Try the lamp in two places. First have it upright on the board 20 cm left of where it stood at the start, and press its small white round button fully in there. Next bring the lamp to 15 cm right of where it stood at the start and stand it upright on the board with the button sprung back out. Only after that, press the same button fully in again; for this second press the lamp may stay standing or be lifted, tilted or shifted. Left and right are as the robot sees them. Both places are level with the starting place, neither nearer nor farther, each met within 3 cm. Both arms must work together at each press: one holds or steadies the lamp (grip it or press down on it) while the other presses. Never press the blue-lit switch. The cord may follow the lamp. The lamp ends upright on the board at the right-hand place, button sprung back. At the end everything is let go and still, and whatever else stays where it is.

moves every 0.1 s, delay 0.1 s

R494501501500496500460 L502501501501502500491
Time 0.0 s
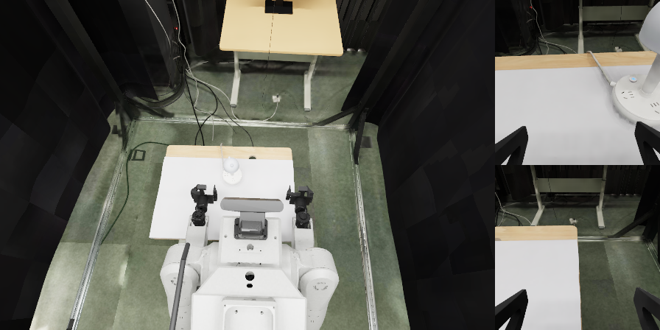C563 R571830392505532595600499495090e558825233 L447834394505535594600500495089e446825235

R489505503498493500460 L507506501501505500491
R476510507497485499460 L512508504504511499494
R465512510497478499460 L515512507505516499500
R456515513496471498461 L517515509507519499500
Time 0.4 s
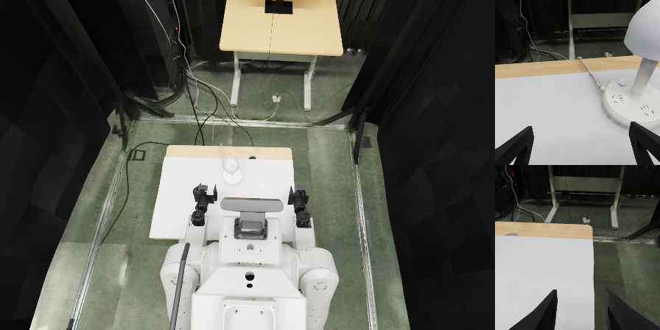C563 R564831393491533594600501510032e564825235 L451834396515529594599499485080e442825236

R458515515496470497476 L517514511508520499500
R455515516496468496500 L517514511508521498500
R454514517496468496500 L517514512508520498500
R459513517497471495500 L518514512508520497500
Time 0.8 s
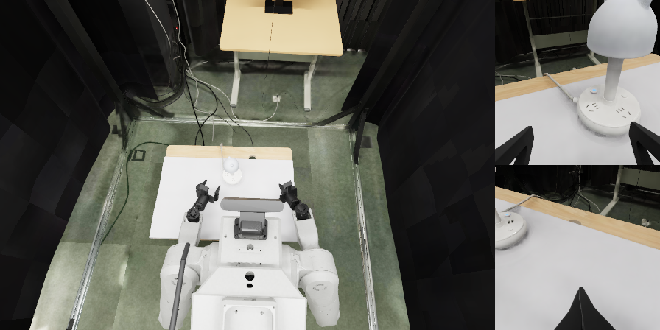C563 R546836397458537582589501545000e581827244 L456837400538518591592500462080e430825241

R477508515498482496500 L512510507503512498500
R480507515499483496500 L511510507503513498500
R482507509499486498500 L509506504502509498500
R478510511499484497500 L510512505502511497500
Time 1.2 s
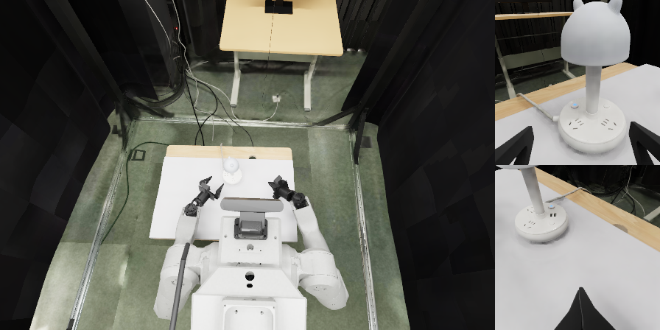C563 R532839401435542563570501571000e594827261 L462838404557507582582501443080e423827250

R487506511500490497500 L505510503501506498500
R485506514500487497500 L509508505503511497500
R487505510500489497500 L506508503501507498500
R490506509499491497500 L506507502501506499500
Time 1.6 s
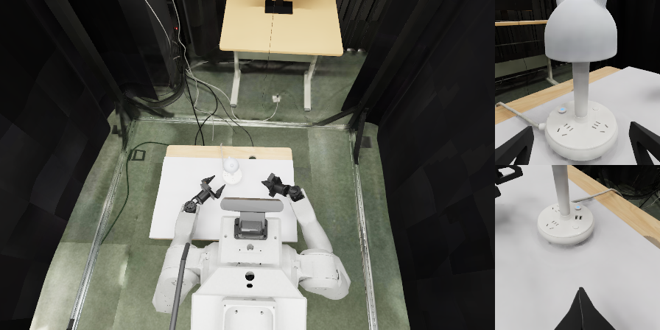C563 R521843403423544546552501586000e598826274 L466841405569501573573501431080e420828257

R493503510500493497500 L504507502500504499500
R497503507500496498500 L505506500500504499500
R503503507 L502508499
R503503503 L502506497
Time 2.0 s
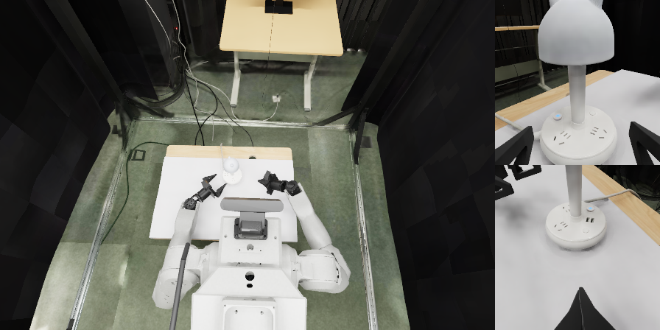C563 R518843405420546539544500590000e600826282 L466841407572499570570502428080e419828261

R503504501 L503505496
R503503501 L503505496
R502502501 L502504497
R501502501 L501502499
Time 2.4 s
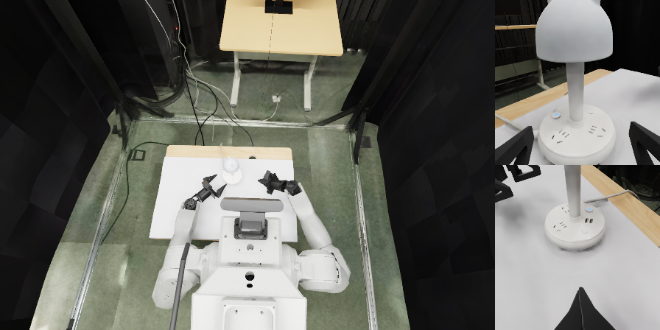C563 R518843405420546539544500590000e600826282 L467841407572499569569501428080e419828261

R501502501
hold
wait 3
L505501507
L510502514
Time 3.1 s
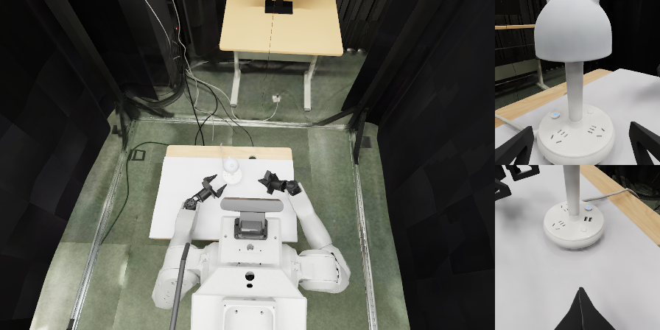C563 R518844405420546539544500590000e600826282 L467842407572499569569501428080e419828261

L521502527500500500469
L528498539501500500469
L531495539501499500481
L528495534
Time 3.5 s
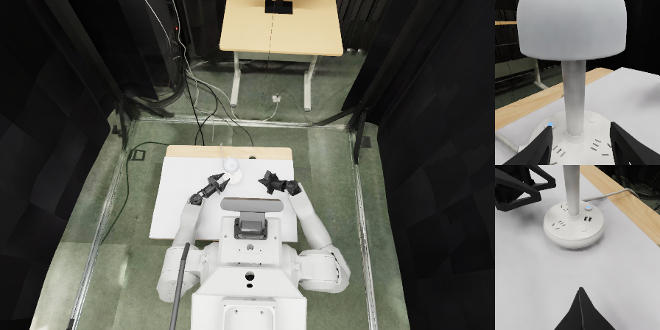C563 R518844405420546539544500590000e600826282 L476844416573500568568501427047e423830270

L518496523501499499488
L511498515500500499487
L504502507500499500460
L501501502500499501468
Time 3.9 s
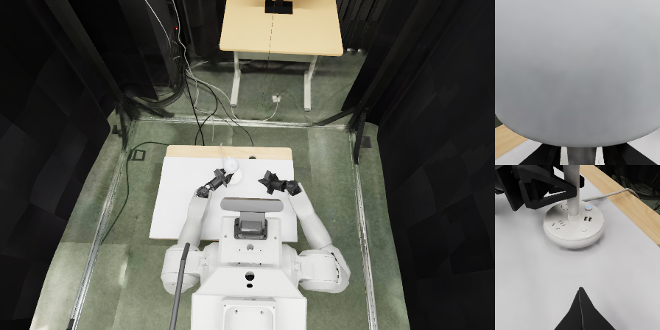C563 R518844405420546539544500590000e600826282 L483842424573498568568501427033e429832279

L499500501500499501479
L499500501500499500479
L499501501500499500479
L500493501
L500485501
L500482500
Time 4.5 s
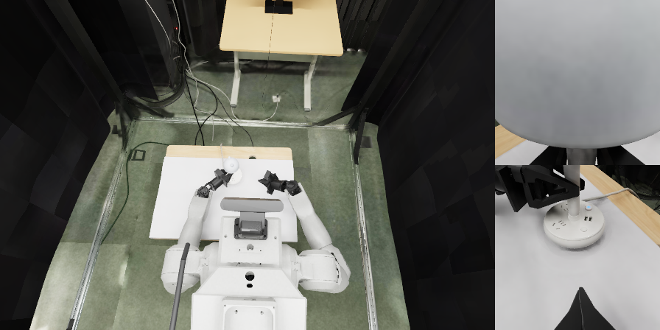C563 R518844405420546539544500590000e600826282 L483842424572500569569500428023e429832279

L501477499
L500480500
L499485502
L498487503
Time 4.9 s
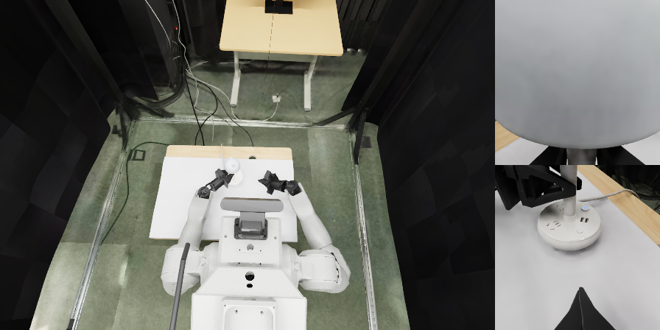C563 R518844405420546539544500590000e600826282 L485841422573503569569499427023e429832277

L498488503
L499490502
L500494502
L500497501
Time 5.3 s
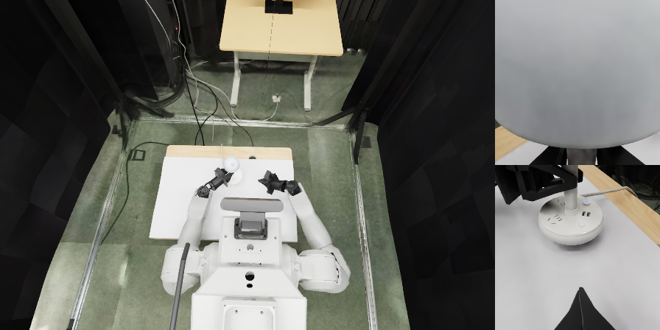C563 R518844405420546539544500590000e600826282 L484838423572501569569499428023e429832278

hold
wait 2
R493500501500499500500 L495500500
R487500503500498500500 L490500500
R469501509500494500500 L477500500
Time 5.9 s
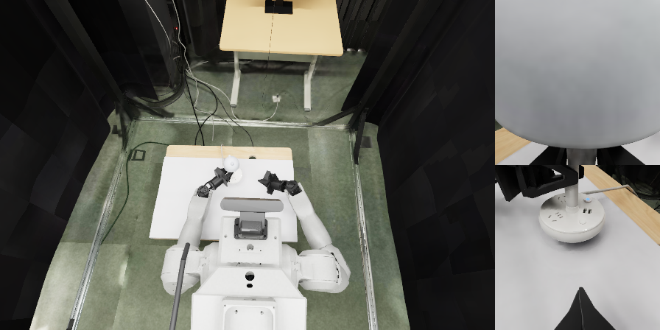C563 R518844405421546539544500590000e600826282 L484838423572500569569499428023e428832278

R455499514500492501500 L466502499
R440497520501489502500 L455504499
R433495523501488502500 L450505499
R430496525501488501500 L450505499
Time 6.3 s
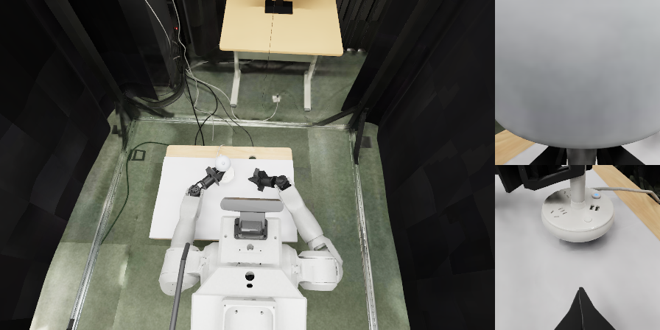C563 R501847410417547529533501594000e591827296 L470836424572499569569499428023e422831278

R430494525501488501500 L450504499
R429494524501487502500 L450504499
R430495523501488502500 L449505499
R436497520501490501500 L453507499
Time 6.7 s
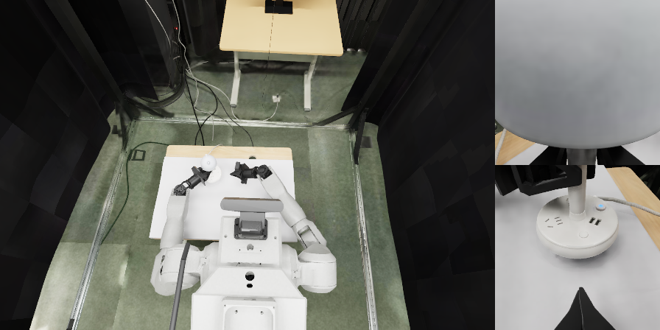C563 R475849418413547514516501599000e575825315 L450837424572499569569500428023e414828278

R441497514501492501500 L457508499
R452500507500495501500 L470515500
R461502503500497501500 L479521500
R470504498 L490520501
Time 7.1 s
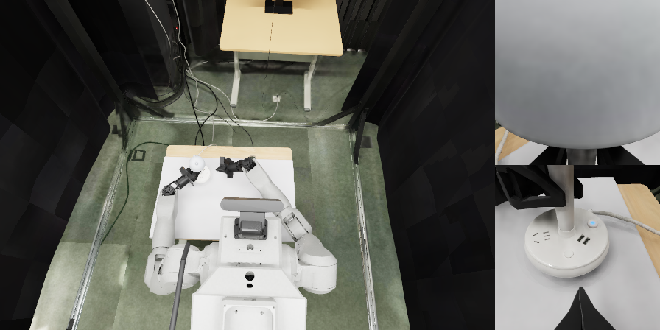C563 R455849424412546507507500600000e560821327 L435840425572500569569500428023e408826280

R476505498 L497516500
R481503498 L500513500
R485502499 L500512499
R488499499 L500510498
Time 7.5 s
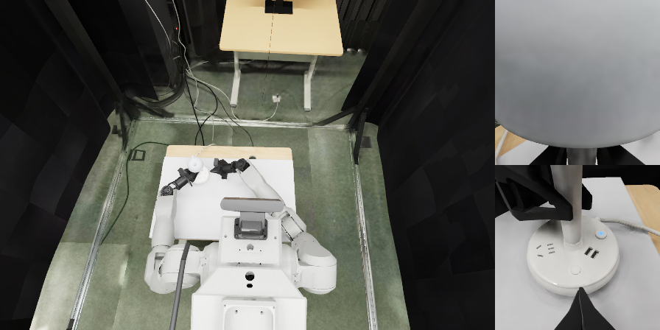C563 R448853424412547506507501600000e554820328 L433842425573498569569501427023e408826281

R490497499 L500509498
R494498500 L501509498
R496498500 L501509498
R497498499 L500507499
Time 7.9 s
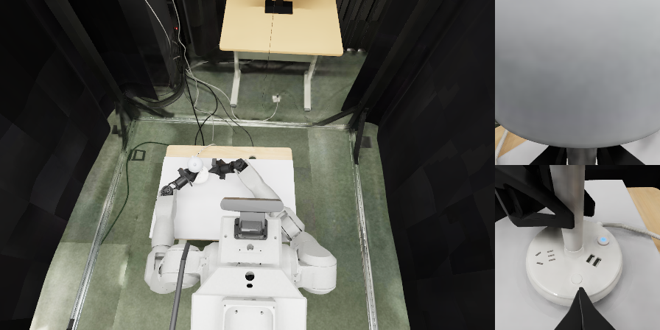C563 R446853423412546506507500600000e552820329 L433842425573498569569501427023e408826281

R497497499 L500506499
R497497499 L499506499
R497498500 L499505499
R498499499 L499503500
R498498500 L500502500
hold
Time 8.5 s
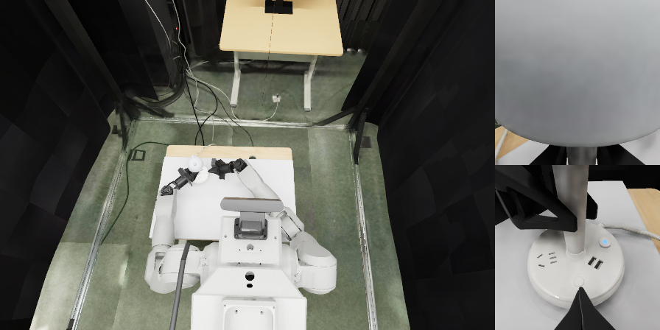C563 R445853423411546506506500600000e551820329 L433842426573498569569501427023e408826282

hold
R497500500
R494501500
R490501500
R488502500
R490503500
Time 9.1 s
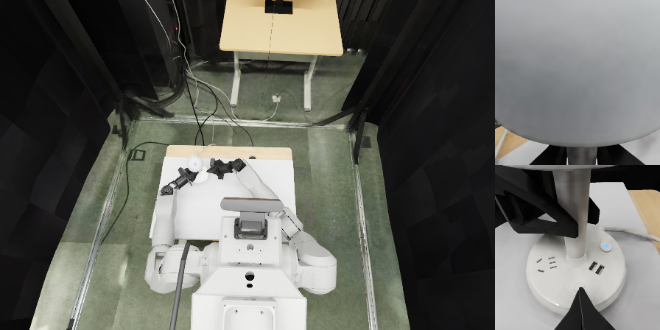C563 R443853423411546506506500600000e550820329 L433842426573498569569501428023e408826282

R492503500
R495504500e502497506
R497505500e504497506
R501505501
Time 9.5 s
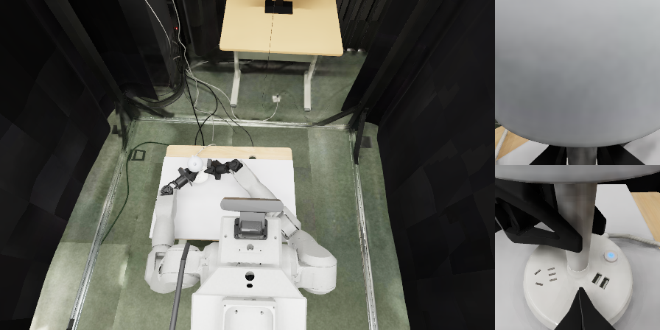C563 R438854422411546505506500600000e548819331 L433842426572498569569501428023e408826282

R505509503
R506511503
R505512500
R505512499
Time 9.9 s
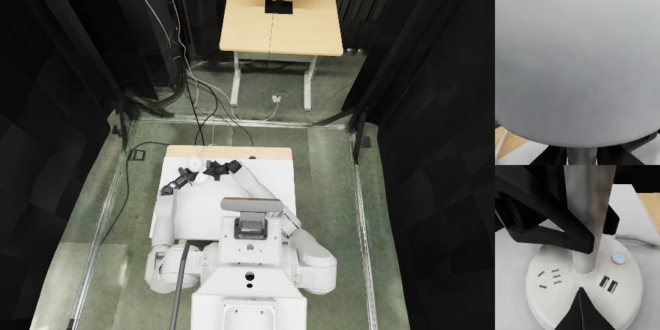C563 R437855422411545504504499600000e548818331 L433842426572498569569501428023e408826282

R505512498
R505511499e506500502
R505510500e506499502
R508510502
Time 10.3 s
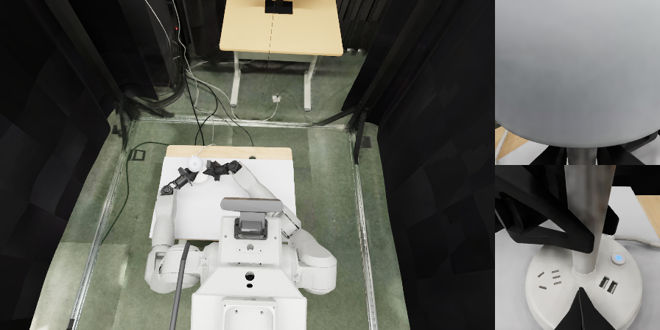C563 R437855422410544505505499600000e548818331 L433842426572498569569501428023e408826282

R508509502
R508509502
R508509502
R507509502
R507508502
R506507501
R505501503
R504494505
R504485505
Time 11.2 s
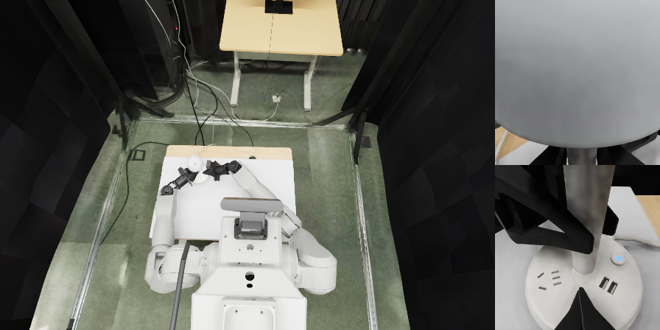C563 R437855422410544505505500600000e549818332 L433842426572498569569501428023e408826282

R503479503
R508481503
R513484505
R517489506
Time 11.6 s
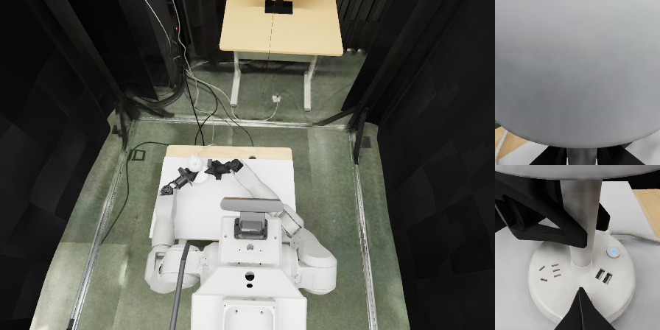C563 R440854423412547505506501600000e551818332 L433842426572498569569501428023e408826282

R519493506
R507493502
R495493499
R488493497
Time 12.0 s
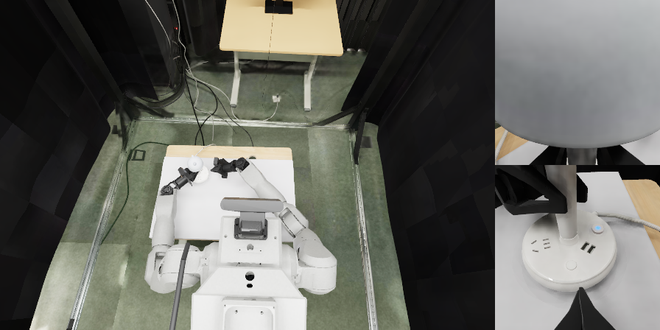C563 R449854426413549506507500600000e556818332 L433842426572498569569501428023e408826282

R483492496500498503500
R484491497500498503500
R486491497
R490490498
